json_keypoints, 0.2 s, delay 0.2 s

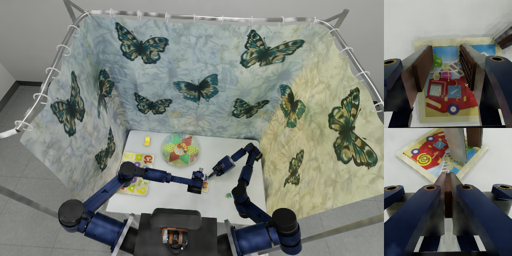R 409 -164 22, -38 67 -64, 87 49 0, 0. L 400 -92 22, 34 -7 -94, -19 -98 0, 31. Camera -146 -44 1390, 57 2 -82, 6 -100 2
{"right": {"points": [454.3, -244.6, 98.5, 400.6, -169.0, 21.7, 418.0, -159.2, 21.8]}, "left": {"points": [358.9, -84.5, 134.3, 395.1, -117.4, 21.8, 404.7, -67.4, 21.8]}}

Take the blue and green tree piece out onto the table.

{"right": {"points": [453.5, -245.1, 97.7, 399.3, -170.6, 20.3, 416.7, -160.7, 20.1]}, "left": {"points": [358.8, -84.6, 134.3, 395.9, -113.3, 21.8, 403.8, -71.5, 21.8]}}
